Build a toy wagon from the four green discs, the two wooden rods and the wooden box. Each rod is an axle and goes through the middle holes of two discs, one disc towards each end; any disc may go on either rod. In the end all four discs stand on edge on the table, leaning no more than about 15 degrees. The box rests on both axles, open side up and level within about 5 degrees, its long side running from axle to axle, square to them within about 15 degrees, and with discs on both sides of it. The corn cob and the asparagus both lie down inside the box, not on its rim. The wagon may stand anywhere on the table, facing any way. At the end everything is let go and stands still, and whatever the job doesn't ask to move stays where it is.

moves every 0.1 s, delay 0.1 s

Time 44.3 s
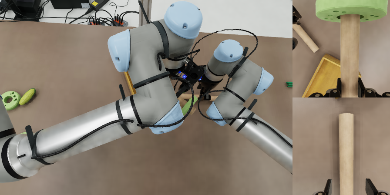C567 R570696339500600500508500600055 L520651322500600500434500424027

L444574448500469501490
L438574442500466501490
L432572437500464500490
L428568433500463500490
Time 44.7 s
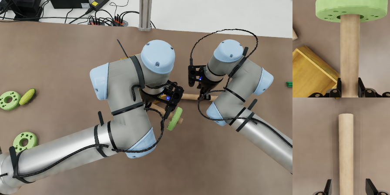C567 R570696339500600500508500600055 L507668310499600500455500410027

L425562431500463500490
L424555430500463500490
L424547431500464501490
L426539434500465501490
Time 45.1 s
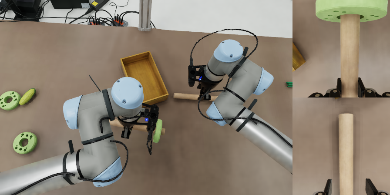C567 R570696339500600500508500600055 L490683294499600500485500401027

L429531437500467501490
L434524443500469500490
L441518449500473500490
L450512456500476500490
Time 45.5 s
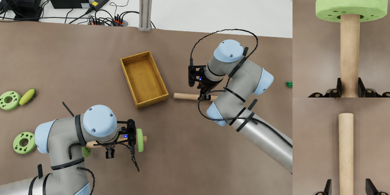C567 R570696339500600500508500600055 L473692280498600500513500401027

L459508465500481500490
L470505474500486500490
L481503483500491500490
L489502490500495500490
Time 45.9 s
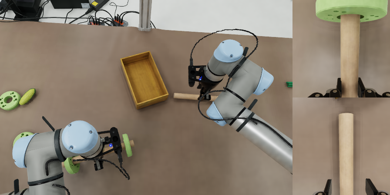C567 R570696339500600500508500600055 L462694271499600499530500404027

L494501495
L497501497
L498500498
hold
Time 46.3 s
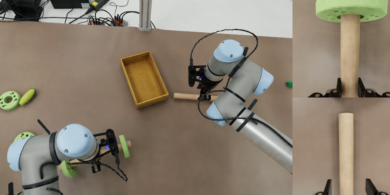C567 R570696339501600500508500600055 L460694269499600499533500405027

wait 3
R505501500 L500501500
R509503499 L500502500
R513505498 L501503500
R516506498 L500503500
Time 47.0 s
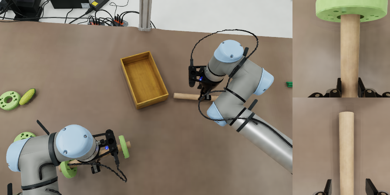C567 R571697338501600500508500600055 L460694269499600499533500405027

R517507499 L500504501
R517509499 L500505501
R514512500 L500505501
R512515500 L500505501
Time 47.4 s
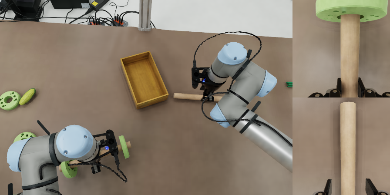C567 R574698338500600500507500600055 L460695269499600499533500405027

R510518500 L500505500
R507519500 L500504500
R504519500 L500507500
R503519500 L500509500
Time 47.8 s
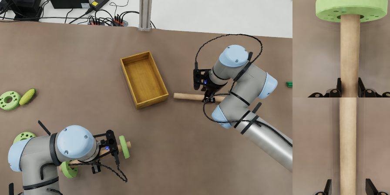C567 R577702338500600500507500600055 L460696269499600499533500405027

R502516500 L499510501
R501513500 L499509501
R500509501 L499508501
R500506501 L499506500
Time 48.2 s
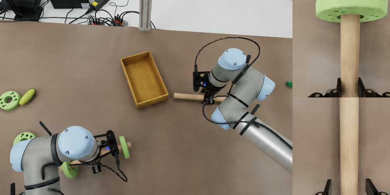C567 R577706337500600500507500600055 L460697269499600499533500405027

R500504501500500500460 L499504500
R500503501500500500460 L499503500
R500502500500500500460 L499502500500500500523
L500502500500500500523
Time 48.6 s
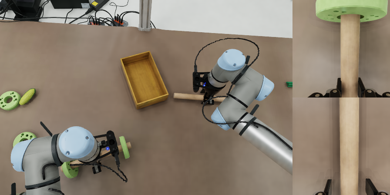C567 R577707338500600500507500600048 L460698269499600499533500405027

R499500500500500500466 L500502500500500500523
R499499500500500500481 L500501500500500500523
R500499500500500500481 L500501500500500500522
R500498500500500500481 L500500500500500500508
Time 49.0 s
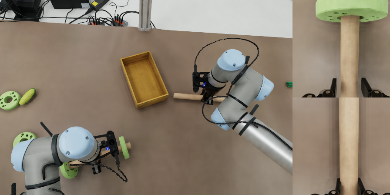C567 R577707338500600500507500600027 L460699269499600499533500405046

R500491500 L500492500
R500485500 L500484501
R491464499 L496461501500500500538
R482445499 L492440503500500500538
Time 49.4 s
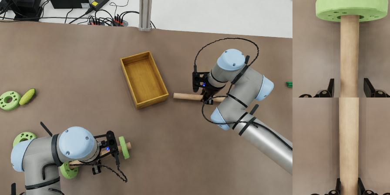C567 R577706337501600500507500600027 L460698269499600499533500405050

R471431498 L481425506500500500537
R462422497 L470417508500500500537
R467436498 L473435507500500500530
R472448498 L474448506500500500515
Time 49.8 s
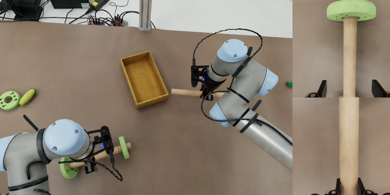C567 R571692337501600499507501600027 L457682270498600499532500405079

R477459498 L478460505
R484472499 L485473504
R490481500 L490482503
R494488501 L494489502
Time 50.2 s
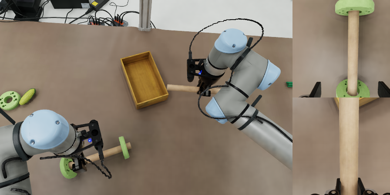C567 R565682336501600499507501600027 L451672271498600499532500405087

R497492501 L497493501
R498495501 L498496501
R499496501 L499497501
R500498501
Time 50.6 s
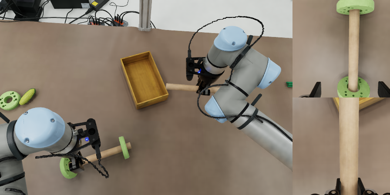C567 R564680337501600500507500600027 L450670271498600499532500405087

hold
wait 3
L495506503500499500500
L479518510500495500500
L454534521500490500500
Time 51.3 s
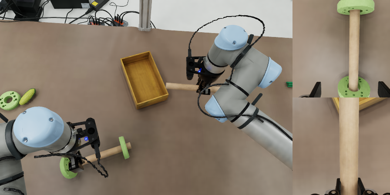C567 R564679337500600500507500600027 L450670272499600499533500405087

L423551531500485500500
L392563538501480500500
L407552531501483500500
L388552529501481500500
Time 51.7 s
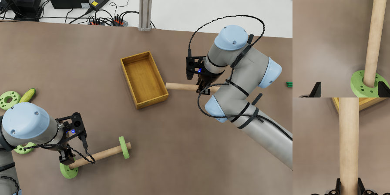C567 R564679337500600500507500600027 L435680278499600499543500409087

L375548523500479500500
L398537516500484500500
L390533511500483499500
L396527506500484499500
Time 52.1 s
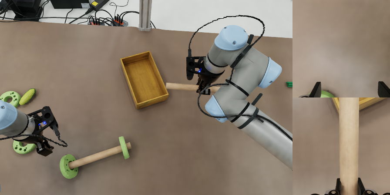C567 R564679337500600500507500600027 L408692285499600500556500417087

L411520502500487499500
L435514500500490500500
L459508499500494500500
L478505499500497500500
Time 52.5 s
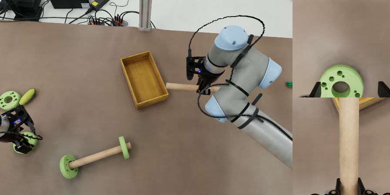C567 R564680337500600500507500600027 L387697286500600500565500424087

L489503500
L494502500
L497501500
L498501500
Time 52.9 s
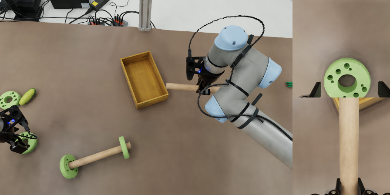C567 R564680337500600500507500600027 L384698286500600500566500425087

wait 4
L502499499
L505499498501497500500
L510498495501494499500
L518496492502489498500
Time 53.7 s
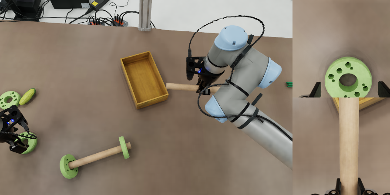C567 R564680337500600500507500600027 L383698286500600500567500426087

L525494488502485497500
L532492485502481496500
L537490482502477495500
L542488479502473494500
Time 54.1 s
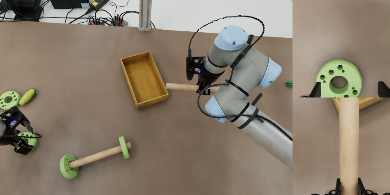C567 R564680337500600500507500600027 L388697284502600502575500434087

L546486476502470493500
L549484473502468492500
L552482471501466491500
L553481469500464490500
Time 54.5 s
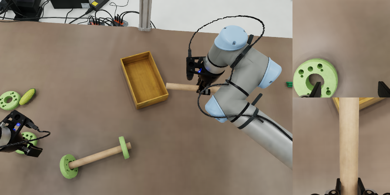C567 R564680337500600500507500600027 L398694278506600504589497454087

L553479468499463489500
L552477467498463488500
L550476467497464488500
L547476468496465488500
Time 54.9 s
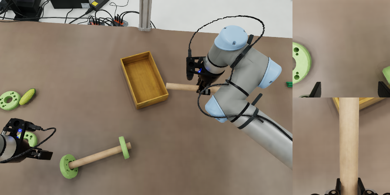C567 R564680337500600500507500600027 L410689271513599507598488483087

L544476470496467488500
L540477472495470489500
L535478474495473490500
L530480478495477491500
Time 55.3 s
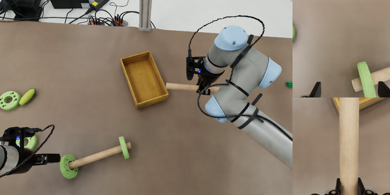C567 R564680337500600500507500600027 L421684264520598508597479511087

L524484481496481493500
L518488486497486494500
L512492491498491496500
L507494494499495498500
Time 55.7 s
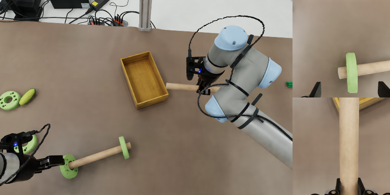C567 R564680337500600500507500600027 L427680259525597509592474528087

L504496497
L503497498
L502498498
L502499498
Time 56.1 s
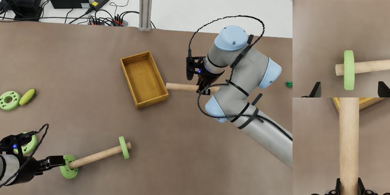C567 R564680337500600500507500600027 L428680259525596509591473531087

L502499499
hold
hold
hold
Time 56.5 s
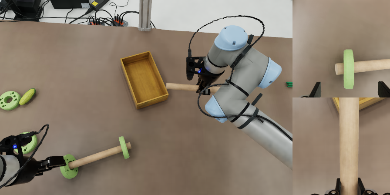C567 R564680337500600500507500600027 L428679258525596509591473531087

hold
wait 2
L501505501500500499460
L502509501500500499460
L502509501500500499460
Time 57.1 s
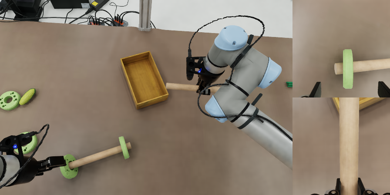C567 R564680337500600500507500600027 L428679258526596509591473531087

L502512501
L503513501500500499466
L503512501500500500481
L503513502500500500495
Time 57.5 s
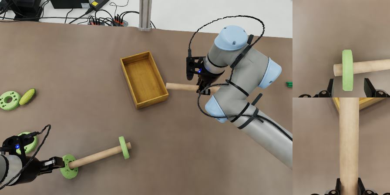C567 R564680337500600500507500600027 L429682259527596509591472531049

L503512502
L503512502
L502510501
L502510501
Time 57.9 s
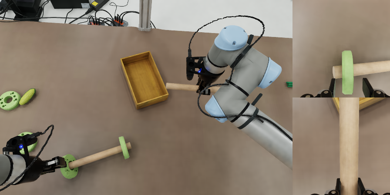C567 R564680337500600500507500600027 L430684259527596509591472531046

L501509501
L501509501
L501509501
L501508501
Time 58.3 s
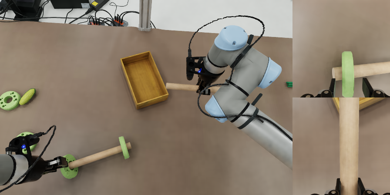C567 R564680337500600500507500600027 L431686259527596509591472530046

L501507501
L501507500
L501506500
L501506500
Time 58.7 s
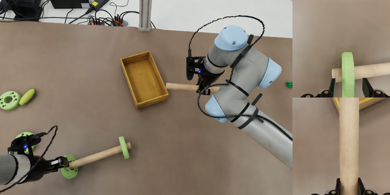C567 R564680337500600500507500600027 L431688259527596509591472530046

L501506500
L500506500
L500505501
L500505501
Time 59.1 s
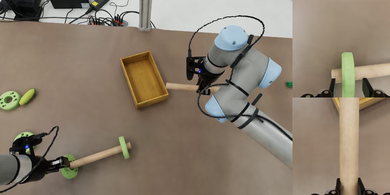C567 R564680337500600500507500600027 L431689259527596509591472530046

L500505501
L500505500
L500505500
L500504500
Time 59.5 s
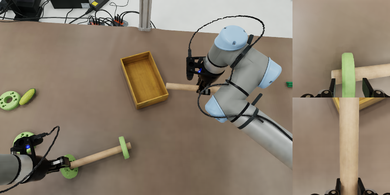C567 R564680337500600500507500600027 L432689260527596509591472530046

L500504500
L500504500
L500503500500500499460
L500502500500500499460
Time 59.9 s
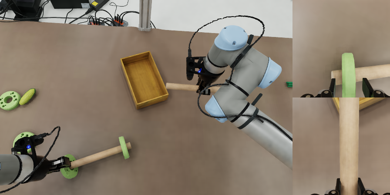C567 R564680337500600500507500600027 L432690260527596509591472530046

L500502500500500499460
L499502500
L498502500500500500468
L498501500500500501482
